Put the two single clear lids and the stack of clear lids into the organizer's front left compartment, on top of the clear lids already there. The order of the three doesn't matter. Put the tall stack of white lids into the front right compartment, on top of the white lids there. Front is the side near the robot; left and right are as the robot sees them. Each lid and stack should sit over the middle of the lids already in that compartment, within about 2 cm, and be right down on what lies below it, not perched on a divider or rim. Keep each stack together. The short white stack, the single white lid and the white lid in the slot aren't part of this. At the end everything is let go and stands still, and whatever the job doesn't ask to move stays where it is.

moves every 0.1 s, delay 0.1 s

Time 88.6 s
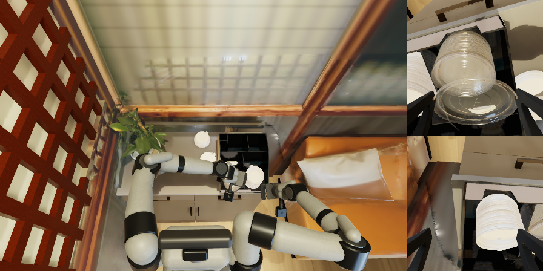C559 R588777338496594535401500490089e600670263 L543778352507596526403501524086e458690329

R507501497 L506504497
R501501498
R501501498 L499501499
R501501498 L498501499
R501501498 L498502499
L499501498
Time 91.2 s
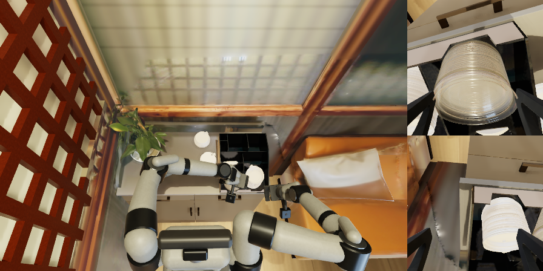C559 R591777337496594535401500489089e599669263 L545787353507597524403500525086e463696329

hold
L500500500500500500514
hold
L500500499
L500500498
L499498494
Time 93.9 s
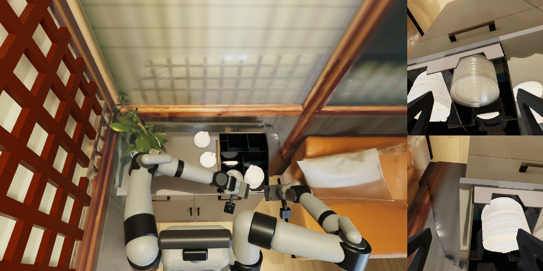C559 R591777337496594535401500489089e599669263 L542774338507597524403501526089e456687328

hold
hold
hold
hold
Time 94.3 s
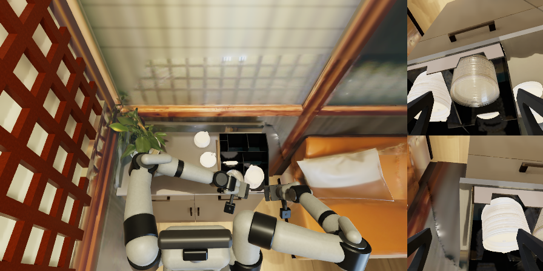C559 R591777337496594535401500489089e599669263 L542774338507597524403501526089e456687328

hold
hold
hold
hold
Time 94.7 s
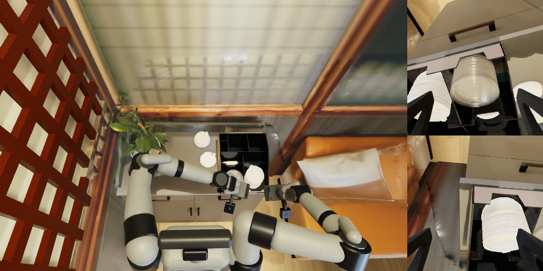C559 R591777337496594535401500489089e599669263 L542774338507597524403501526089e456687328

done
